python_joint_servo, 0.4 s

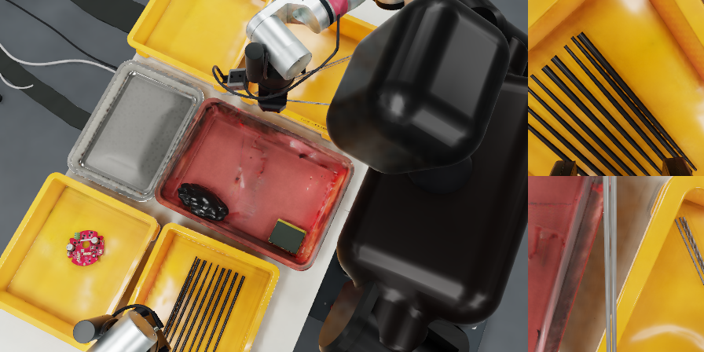R joints -61 -58 51 -112 -63 88 -45, 318 -179 156, 0 1 -100, 32 -95 0, 4. L joints -31 77 -20 -95 73 79 13, 326 412 154, 0 0 -100, 83 -56 0, 44. Camera 166 204 1104, 9 -20 -97, -91 -42 0
right.servo_j([-1.065, -1.015, 0.883, -1.948, -1.103, 1.528, -0.779])
right.gripper.move(0.004)
left.servo_j([-0.540, 1.341, -0.341, -1.665, 1.269, 1.383, 0.227])
left.gripper.move(0.044)

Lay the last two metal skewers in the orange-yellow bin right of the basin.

right.servo_j([-0.896, -1.317, 0.872, -1.922, -1.200, 1.261, -1.472])
right.gripper.move(0.000)
left.gripper.move(0.045)
